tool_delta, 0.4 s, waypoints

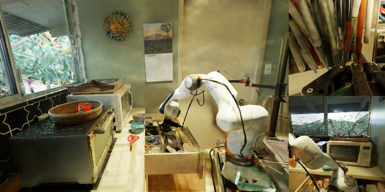R 146 673 1244, -37 93 0, -93 -37 2, 8. Camera 740, -1 22 97, 100 4 0

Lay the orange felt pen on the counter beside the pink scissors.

R510511472499500499492
